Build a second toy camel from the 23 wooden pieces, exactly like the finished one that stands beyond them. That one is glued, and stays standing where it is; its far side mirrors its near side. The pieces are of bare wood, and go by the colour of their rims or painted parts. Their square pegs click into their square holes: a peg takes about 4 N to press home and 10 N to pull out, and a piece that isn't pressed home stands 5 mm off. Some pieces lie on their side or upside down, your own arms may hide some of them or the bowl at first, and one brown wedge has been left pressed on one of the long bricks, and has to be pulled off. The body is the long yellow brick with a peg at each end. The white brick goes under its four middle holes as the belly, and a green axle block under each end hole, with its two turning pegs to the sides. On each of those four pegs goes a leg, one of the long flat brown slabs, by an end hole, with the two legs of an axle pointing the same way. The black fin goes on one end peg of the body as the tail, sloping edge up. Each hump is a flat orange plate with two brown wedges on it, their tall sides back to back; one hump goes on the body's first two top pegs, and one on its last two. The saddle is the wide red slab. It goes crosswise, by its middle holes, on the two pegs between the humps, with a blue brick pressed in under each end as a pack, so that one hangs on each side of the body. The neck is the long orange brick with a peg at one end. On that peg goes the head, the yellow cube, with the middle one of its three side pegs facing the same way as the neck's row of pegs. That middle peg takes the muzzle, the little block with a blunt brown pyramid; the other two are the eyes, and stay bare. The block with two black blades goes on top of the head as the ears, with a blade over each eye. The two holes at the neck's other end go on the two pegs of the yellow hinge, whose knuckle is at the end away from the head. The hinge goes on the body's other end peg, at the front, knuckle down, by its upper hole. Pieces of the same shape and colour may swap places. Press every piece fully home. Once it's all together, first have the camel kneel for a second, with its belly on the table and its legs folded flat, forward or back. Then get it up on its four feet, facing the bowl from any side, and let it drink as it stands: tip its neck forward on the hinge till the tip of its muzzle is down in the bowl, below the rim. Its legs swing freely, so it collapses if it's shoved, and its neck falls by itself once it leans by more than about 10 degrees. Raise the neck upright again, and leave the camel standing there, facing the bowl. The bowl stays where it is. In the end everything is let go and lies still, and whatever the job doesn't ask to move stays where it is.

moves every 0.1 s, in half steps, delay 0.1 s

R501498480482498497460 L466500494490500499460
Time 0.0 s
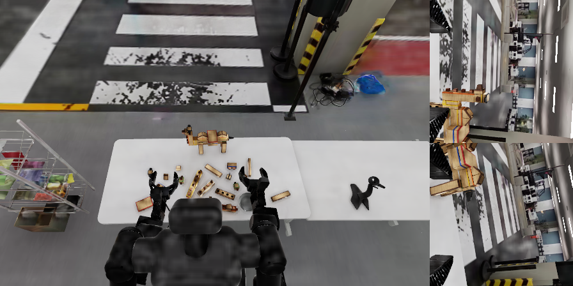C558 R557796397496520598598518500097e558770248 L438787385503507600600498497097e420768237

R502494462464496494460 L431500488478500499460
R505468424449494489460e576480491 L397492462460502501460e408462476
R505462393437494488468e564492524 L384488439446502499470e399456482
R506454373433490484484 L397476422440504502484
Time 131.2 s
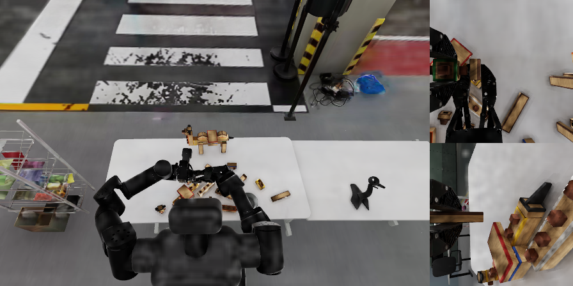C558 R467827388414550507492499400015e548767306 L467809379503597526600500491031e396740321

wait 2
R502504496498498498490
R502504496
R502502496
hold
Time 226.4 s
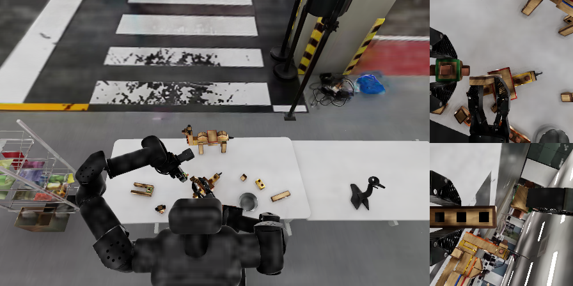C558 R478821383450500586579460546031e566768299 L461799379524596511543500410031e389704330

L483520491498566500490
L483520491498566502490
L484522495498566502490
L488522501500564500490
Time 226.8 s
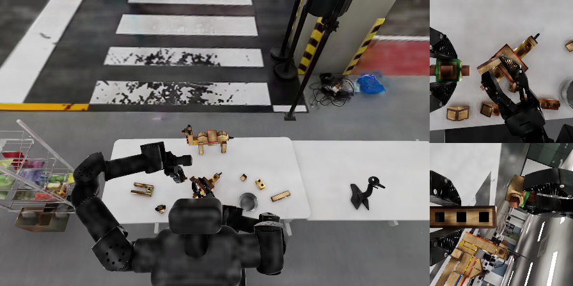C558 R478821383449500586579461546031e566768299 L458802378527596498494500400031e387702328

L490524503500564500490
L500522502500564502490
L508522503500564502490
L522520503498564500490e548534529
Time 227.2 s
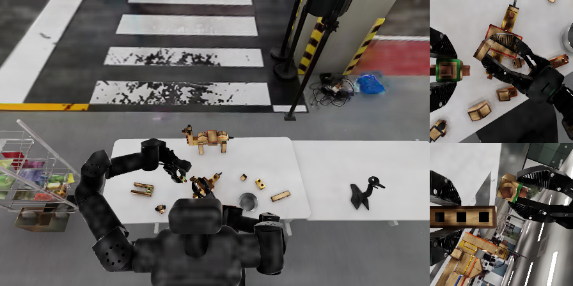C558 R478821383449500586579461546031e566768299 L459806378523596486448500415031e392703331

L530520506498564500490e560540530
L546514505500554500490
L554508505500542500490
R496494500 L540504497500524498490
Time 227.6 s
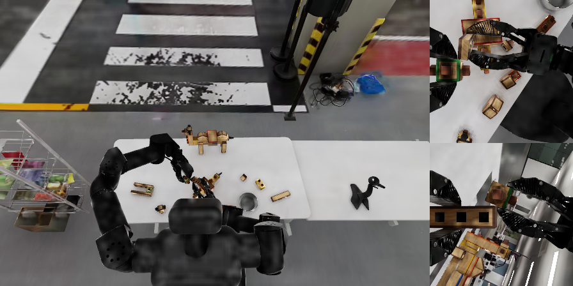C558 R479822383450500587580460546031e567768299 L465809379514597478418499443031e402708337

R488492499 L526502494500508496490
R482488495 L516500497
R482488495 L516498497
R482488495 L516498497
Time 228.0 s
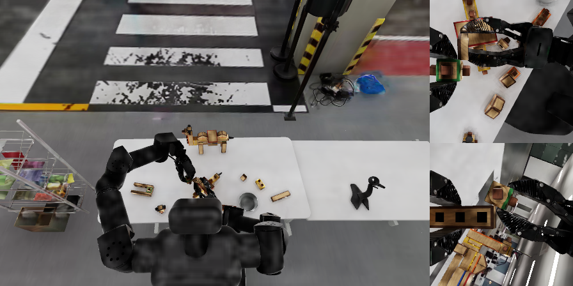C558 R480823384451501587580460545031e568767299 L467809379512597477414498449031e407709339

R482488495 L516498497
R482488495 L516498497
R482488495 L516498497
R482488495 L516498497
R482488495 L516498497
R482488495 L516498497
R482488495 L516498497
R482488495 L516498497
R508480499 L516498497
R536472502 L516500497
R542464527 L512500497
R540468554502498500490
R530468558
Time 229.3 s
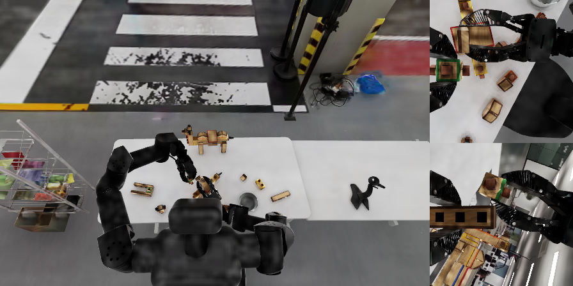C558 R485818386449500586579461547031e573765299 L470809378514596477414500449031e407709339

R493484549
R457498543
R434500540500498502490
R460498529
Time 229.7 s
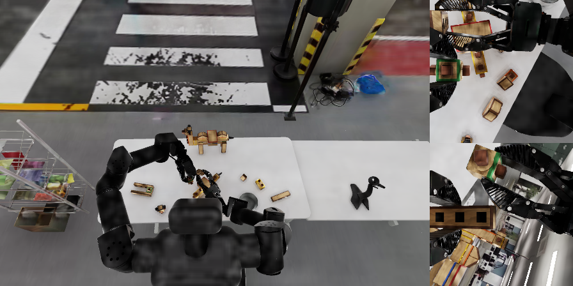C558 R483816395449500586579461547031e569765303 L469809378513596477414500449031e407709339

R449498513 L504500500
R428502507 L506500500
R424506507
R461510511
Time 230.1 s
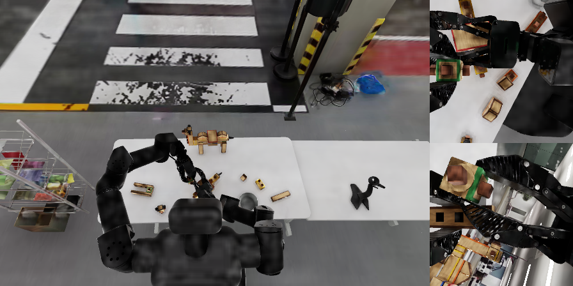C558 R470817397448498585579462548031e558767306 L469809378514596477414500449031e407709339

R472512502
R474512496
R473510492
R481512491
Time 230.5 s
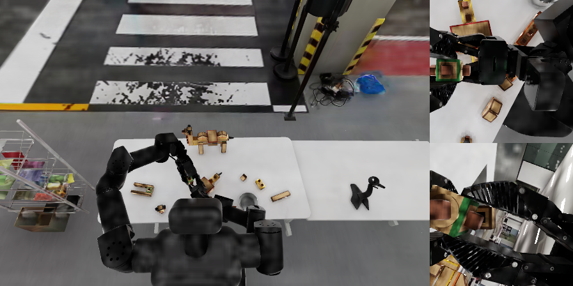C558 R463818397447498585579462548031e550767306 L469809378514596477414500449031e407709339

R488512493
R494510496
R504506496
R511506491
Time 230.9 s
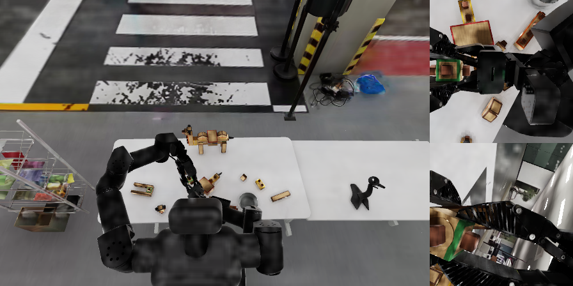C558 R460819395447498585579462548031e547768306 L469809378514596477414500449031e407709339

R513506487
R513506487
R511504491
R508504497
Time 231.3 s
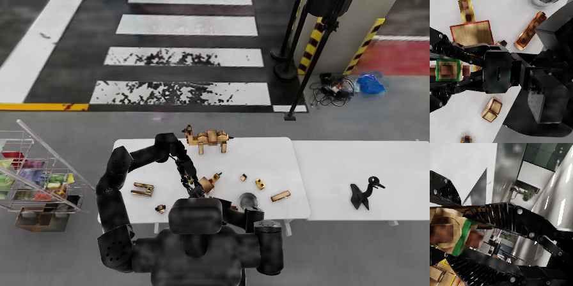C558 R461819393448498585579461548031e549768305 L469809378514596477414500449031e407709339

R504504500
R504504500
R504504500
R504504502
R504504502
R504502502
hold
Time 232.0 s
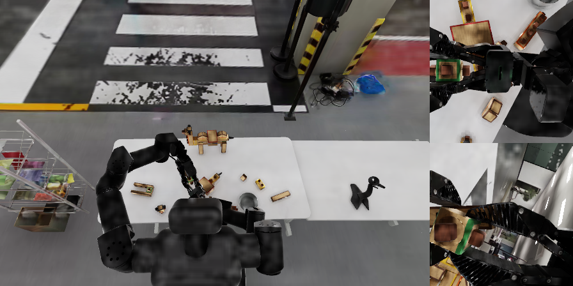C558 R462819393448499585579461548031e550768304 L469809378514596477414500449031e407709339

hold
hold
hold
R506502498494504496490
R514506497488508493490
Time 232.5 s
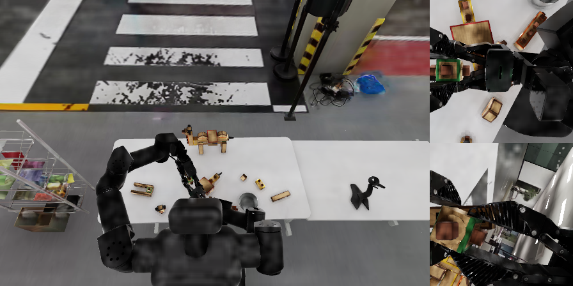C558 R462820393448500586579461548031e551768304 L469809378514596477414500449031e407709339

R516502493486508493490
R516500493488508493490
R510496495494506496490
R508498497494504496490
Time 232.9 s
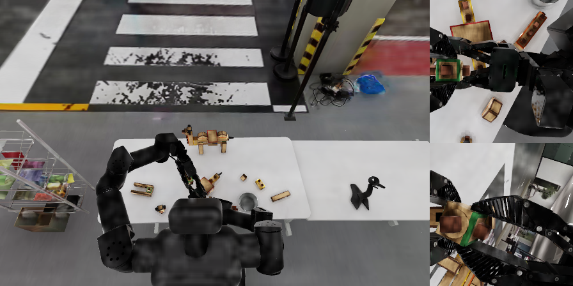C558 R466822392454511588579461546031e559768304 L469809378514596477414500449031e407709339

R510504499490506495490
R510498495494504496490
R505494492
R507500492
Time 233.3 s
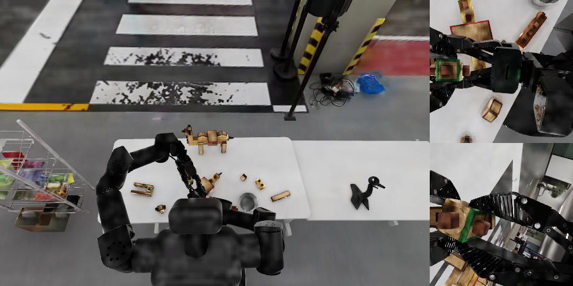C558 R467822391457516589580461546031e562767303 L469809378514596477414500449031e407709339

R506500494
R502500496
hold
hold
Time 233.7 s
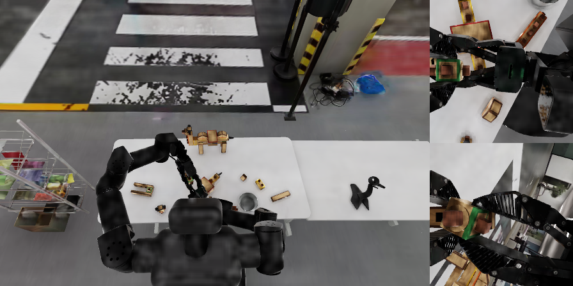C558 R468822390457516589580461546031e563767303 L469809378514596477414500449031e407709339

hold
R502502496
R502502494
R502502494
hold
R502500498
R502500496
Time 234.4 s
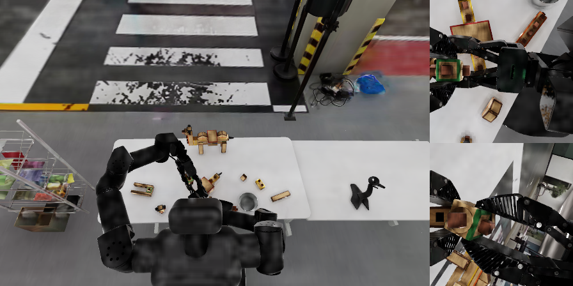C558 R468822389457516589579460546031e563767302 L469809378514596477414500449031e407709339

R502498496
R502498496
R502500496
R502502494
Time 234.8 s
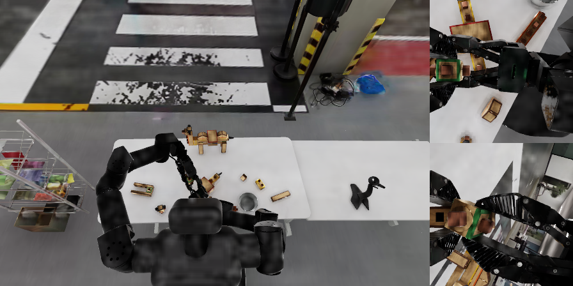C558 R469822389457516589580461546031e564767302 L469809378514596477414500449031e407709339

R502502496
hold
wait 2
R502500494
R503500492
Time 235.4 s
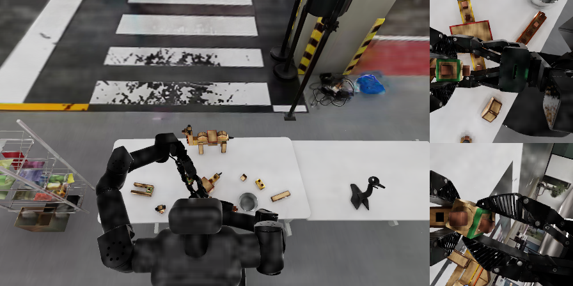C558 R469822388457516589580461546031e564767302 L469809378514596477414500449031e407709339

R505500490
R505500490
R505500488
R505500488500502498490
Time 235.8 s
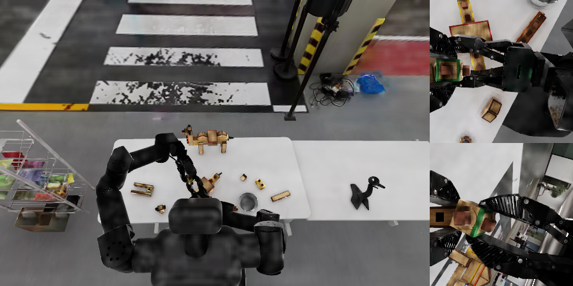C558 R470822387457516589580461546031e566767301 L470809378514596477414500449031e407709339

R505500488
R505502488 L496500504
R505502486 L496500504
R505502486 L494500506
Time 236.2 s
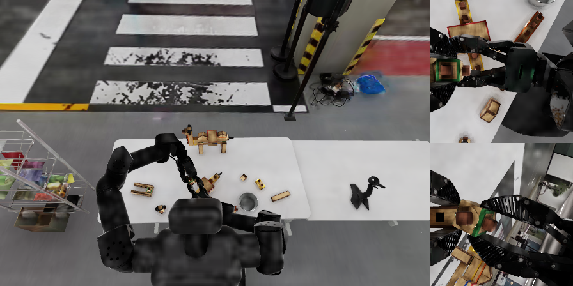C558 R472822385458517589580460545031e567767300 L470809377514596476413500450031e407709339

R501502488 L493500508
R499502490 L491502511
R496502496 L489502511
R490502501 L489502511
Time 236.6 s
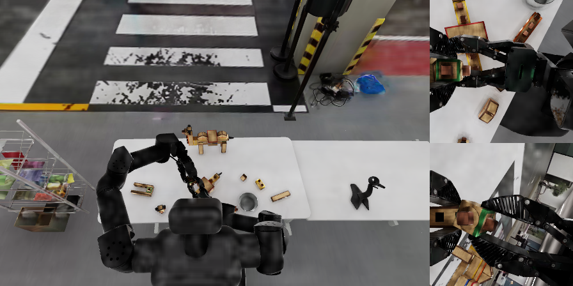C558 R472821385458516589580460545031e568767300 L471809377515596476413501450031e407710339

R488502507 L489500511
R490500507 L491500511
R493498508502498502490 L495498508
R493498508 L496498506
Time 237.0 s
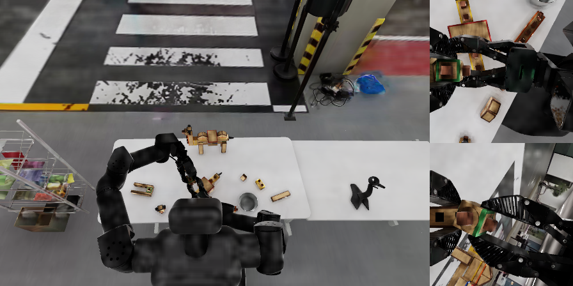C558 R471822385458517589580460545031e567767301 L470809377514596476414500450031e407710339

R494498506
R496500504
hold
hold
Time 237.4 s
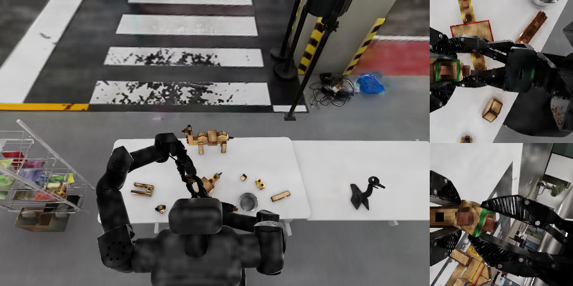C558 R470822386457515589580460545031e565767301 L469809378514596477414500449031e407709339

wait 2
R494502498495498510490
R492504495487498519490
R492504493485500523490 L504500496
R492504493486500525490 L504500496
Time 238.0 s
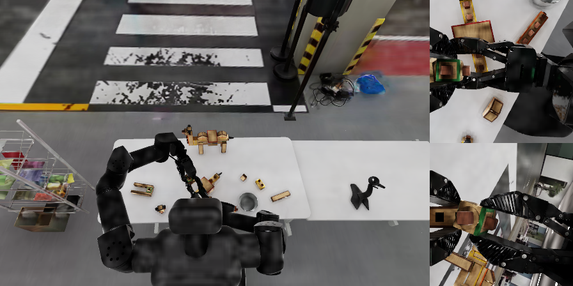C558 R469822386455516588582470548031e565768300 L469809379513596477414500449031e407709339

R490504493486500525490 L502502498
R490504493485502523490 L502502498
R490502493485502523490
R490502493485500523490
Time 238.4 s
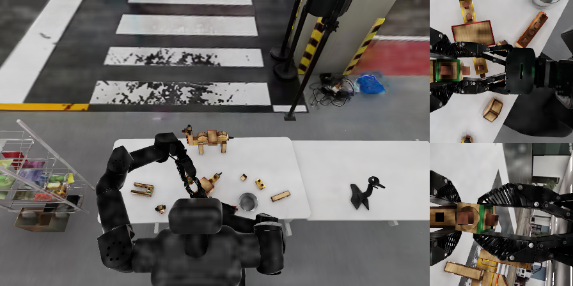C558 R467822385452517586586490550031e563769298 L469809379513596477414500449031e407709339

R494502496491500515490
hold
hold
hold
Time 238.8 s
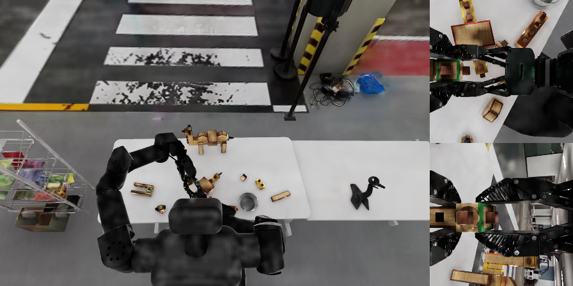C558 R466823384450518585586500550031e562770296 L469809379513596477414500449031e407709339

hold
R500500500500500500518
R500500500500500500518
R500500500500500500514
R502500500500500500506
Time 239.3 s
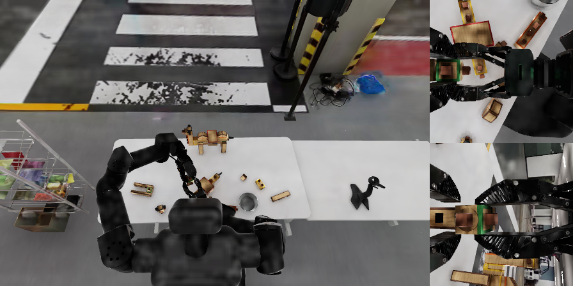C558 R465823384450518585586500550042e562770296 L469809378514596477414500449031e407709339

hold
hold
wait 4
R507496488
R514494475
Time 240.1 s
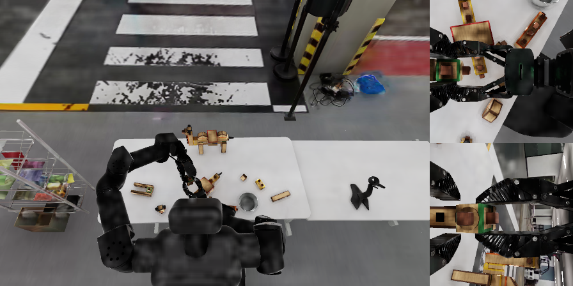C558 R466823384450518585586500550047e564769296 L469809378514596477414500449031e407709339

R529494456497494492500
R539494445495490486500
R577494455492478474500
R606498463488468463500
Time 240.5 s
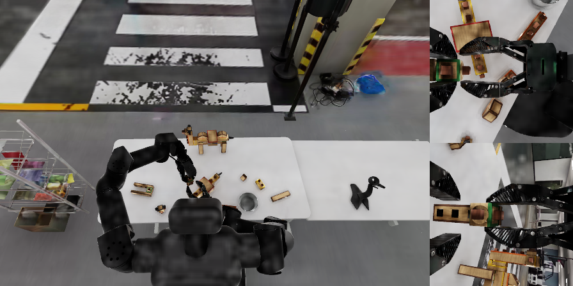C558 R473823375447524581583495556047e576765294 L469809378514596477414500449031e407709339

R631496486489468461500
R623490488490470465500e610402497
R628500492490472465500e589408488
R630500498492474466500
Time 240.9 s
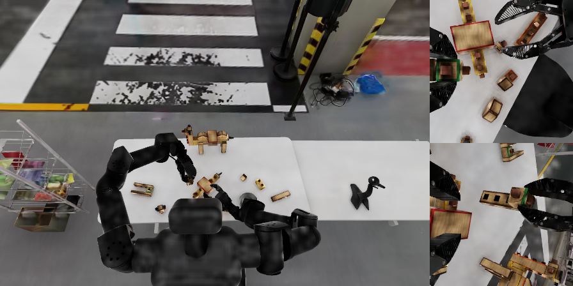C558 R498825369440548564564482574047e601747295 L469809378514596477414500449031e407709339

R632502504492474466500
R631504504492474466500
R631506506492474464500
R632510504490474465500
